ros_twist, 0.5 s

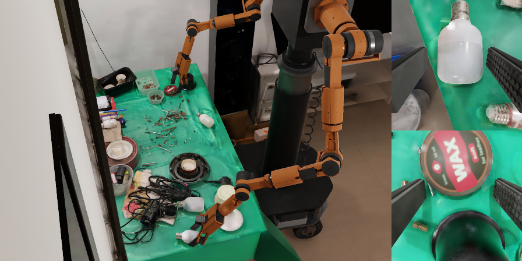R 444 -418 16, 29 8 -95, 27 -96 0, 71. L 523 482 29, 51 -14 -85, -27 -96 0, 63. Base. Camera 703 1499 1616, -13 -70 -70, -98 19 0

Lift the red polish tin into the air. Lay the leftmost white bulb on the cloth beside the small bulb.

right_twist: {linear: {x: 0.016, y: 0.007, z: -0.001}, angular: {x: 0.01, y: 0.00, z: 0.00}}
right_gripper: {position: 0.073}
left_twist: {linear: {x: 0.005, y: -0.003, z: -0.002}, angular: {x: -0.01, y: 0.00, z: 0.00}}
left_gripper: {position: 0.065}
cmd_vel: {linear: {x: 0.000, y: 0.000}, angular: {z: 0.000}}
